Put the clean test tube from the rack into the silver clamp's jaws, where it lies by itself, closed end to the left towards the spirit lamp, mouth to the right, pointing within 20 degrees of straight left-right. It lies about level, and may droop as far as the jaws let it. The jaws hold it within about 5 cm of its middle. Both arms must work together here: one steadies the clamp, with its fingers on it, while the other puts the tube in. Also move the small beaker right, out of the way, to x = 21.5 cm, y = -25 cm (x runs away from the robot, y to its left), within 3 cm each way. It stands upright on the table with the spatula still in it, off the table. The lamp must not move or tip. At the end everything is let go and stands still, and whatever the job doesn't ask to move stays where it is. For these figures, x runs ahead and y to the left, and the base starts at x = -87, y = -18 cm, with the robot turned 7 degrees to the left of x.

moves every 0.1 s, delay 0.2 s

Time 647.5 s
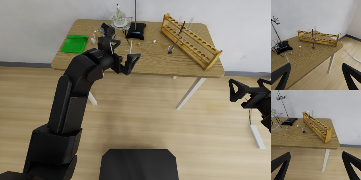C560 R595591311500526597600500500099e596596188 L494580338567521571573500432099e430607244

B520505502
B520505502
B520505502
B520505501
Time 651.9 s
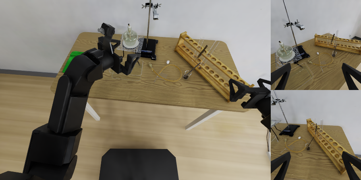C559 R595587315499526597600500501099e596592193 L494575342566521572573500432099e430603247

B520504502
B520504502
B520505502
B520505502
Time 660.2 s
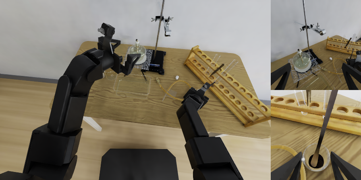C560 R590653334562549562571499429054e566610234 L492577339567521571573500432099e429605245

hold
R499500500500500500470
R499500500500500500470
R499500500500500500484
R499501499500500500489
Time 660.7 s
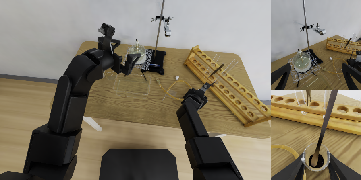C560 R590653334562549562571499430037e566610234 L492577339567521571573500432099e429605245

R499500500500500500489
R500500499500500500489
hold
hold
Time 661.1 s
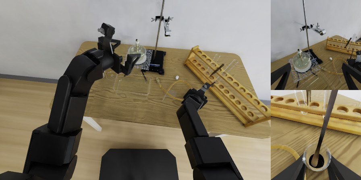C560 R590653334562549562571499430036e566610234 L492577339567521571573500432099e429605245

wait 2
R502499497
R504497495
R506496494
R508495492
R513495491
R515495490
R519495488
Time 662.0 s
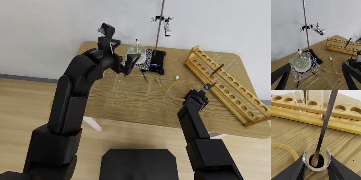C560 R591653332561550562571500430036e567610231 L492577339567521571573500432099e429605245

R521496487
R522496486
R520496488
R515495491
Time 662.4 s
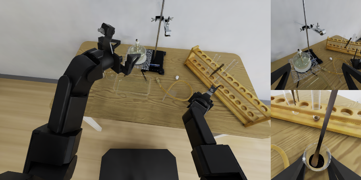C560 R596653327561549562572499430036e570609227 L492577339567521571573500432099e429605245

R513496493
R511496494
R513497493
R512497493
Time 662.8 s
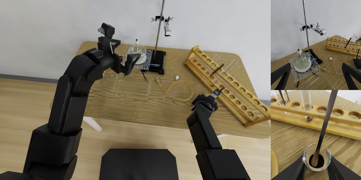C560 R599653325561550562572499430036e572609224 L492577339567521571573500432099e429605245

R510497495
R509499495
R509501495
R509501494
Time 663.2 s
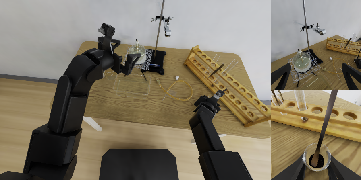C560 R601653324561549562572500430036e574609223 L492577339567521571573500432099e429605245

R508501494
R506501495
R506501495499501500523
R506501495499501500523
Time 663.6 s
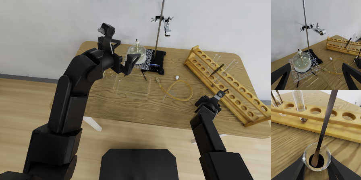C560 R602653323561549563572500430036e574609222 L492577339567521571573500432099e429605245

R505500497500501500516
R502499499
hold
hold
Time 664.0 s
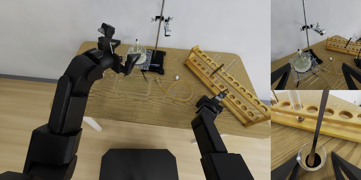C560 R604654322561549562571500430057e574609221 L492577339567521571573500432099e429605245

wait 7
R492493492
R484487484
R475479482
R468476485
R473481496502497502500
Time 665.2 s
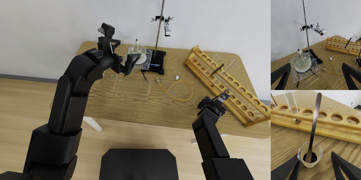C560 R603649316563549560569497428057e574608217 L492577339567521571573500432099e429605245

R480477504502498501500
R485470506
R483462510502498501500
R487473510503498501500
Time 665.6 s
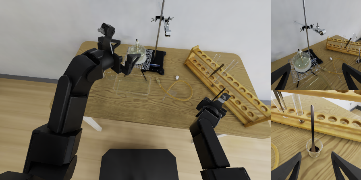C560 R597642314563550560570498428057e573608213 L492577339567521571573500432099e429605245

R491472512503498500500 L506499506499502501493
R491468513 L512497512497504503493
R489459519503499499500 L516495516497504504500
R490463525503499499500 L521496521496505504487
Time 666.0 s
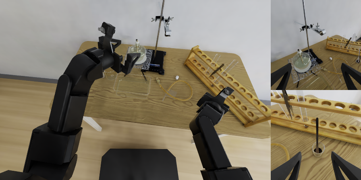C560 R594630315562551559570498429057e574608216 L494576340568524570572501430092e429604249

R491469528502499499500 L526499524494507505487
R493473527 L526498528494507506494
R495480532501501498492e492500534 L526497528494506506487
R496487536500502497492e490499539 L527499527494507507487
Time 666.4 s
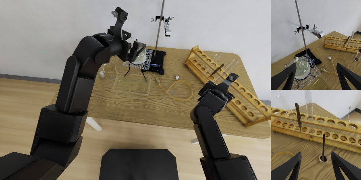C560 R592618324563550560569498428057e574608226 L502573349571533563566502425078e432599263

R495495539498502499500 L528500527493507507493
R495499539497502499495 L525499528494506506487
R496501538497502498495 L525499526494506506487
R495502535497502498500 L522503522493506506494
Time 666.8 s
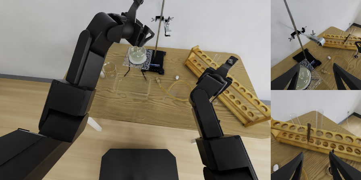C560 R593611337567546558567495426047e573607240 L512570360572543554559503419058e437590279

R495503527498502499500 L518502518495505504500
R495504522 L513504515495503504491
R495505518498501500500 L512505511495503504490
R496503517 L512503509497503503495
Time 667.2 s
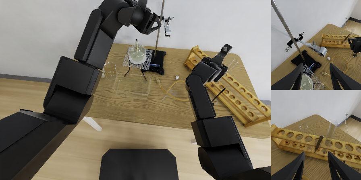C560 R593610348570544556565492424044e571605251 L518570367572551546553501415047e441581290

R494503515498501500500 L510501508498502502500
R494503512 L508503506497501502500
R493503511 L508503505497502502500
R495502510 L508502504498502501500
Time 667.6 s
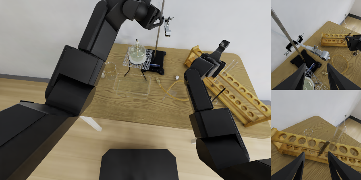C560 R594610353572544554564491423044e570603257 L521569371572555543551501414041e443577294

R495502511499501500500 L507501505498501502500
R494501511 L507502504498502502500e500488509
R492503509 L507502502e498489507
R494503505 L501504502
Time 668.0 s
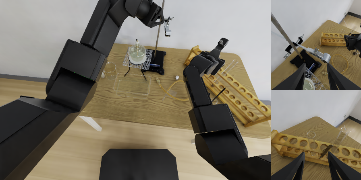C560 R594610356573544553563490423044e570602259 L524569372572556540549500413041e445574297

R495503503 L497505502
R494502503 L497505502
R494503503 L497505501
R494502503 L497504501
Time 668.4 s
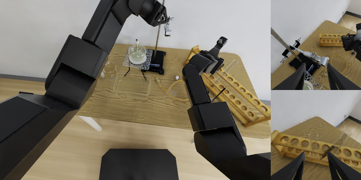C560 R594610356573544553563490423044e569602260 L525569372572557539548500412041e445572298

R495502503 L497502501
R498500502 L497502501
L497502501
L498501501
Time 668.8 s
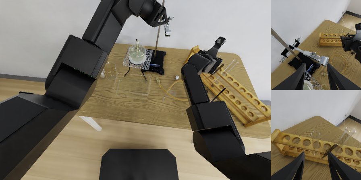C560 R593610357572545553563490423044e568602261 L525569372572557539548500412041e445572298

hold
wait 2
R506504505500500500495
R513509510500500500495
R518512512
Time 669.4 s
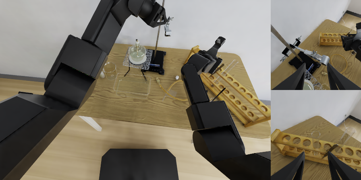C560 R593611357572544553563490423042e568601262 L525570372572557539548500412041e444572298

R519511510
R518509507
R515505503
R515503503
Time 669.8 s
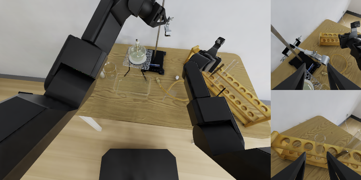C560 R597615362572545553563491423039e569600265 L525570372572557539548500412041e444572298

R514503504
R515502504
R515502503
R514502503
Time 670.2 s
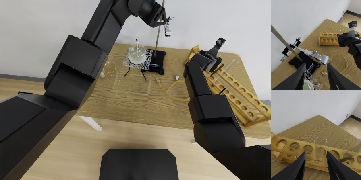C560 R599617364572545553563491423039e569599266 L525569372572557539548500412041e444572298

R513502503
R513502503
R511500501
R510499499
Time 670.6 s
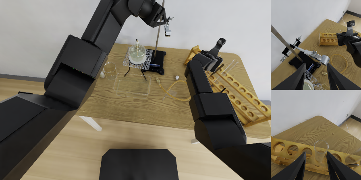C560 R601618366572545553563491423039e570598267 L525569372572557539548500412041e444572298

R509498499
R508498499
R508498499
R509498499
R507499499
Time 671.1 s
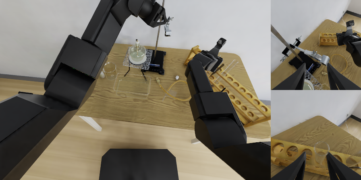C560 R602618366572545553563490423039e570598268 L525569372572557539548500412041e444572298

R503500499
hold
hold
R500500500500500500470
